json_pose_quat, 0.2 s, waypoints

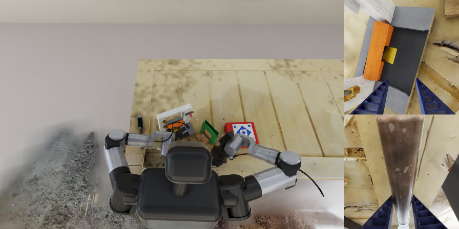R 254 -197 39, -3 28 -96, -100 -7 1, 31. L 416 23 71, 56 -17 -81, -71 -61 -36, 46. Camera -134 11 1269, 51 3 -86, 2 -100 -2
{"right": {"position": [0.254, -0.197, 0.039], "rotation": [0.094, -0.724, 0.674, 0.108], "gripper": 0.031}, "left": {"position": [0.416, 0.023, 0.071], "rotation": [0.054, -0.844, 0.440, -0.302], "gripper": 0.046}}

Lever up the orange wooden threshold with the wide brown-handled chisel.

{"right": {"position": [0.254, -0.200, 0.017], "rotation": [0.093, -0.724, 0.675, 0.107], "gripper": 0.000}, "left": {"position": [0.455, 0.007, 0.075], "rotation": [0.149, -0.810, 0.508, -0.254], "gripper": 0.047}}
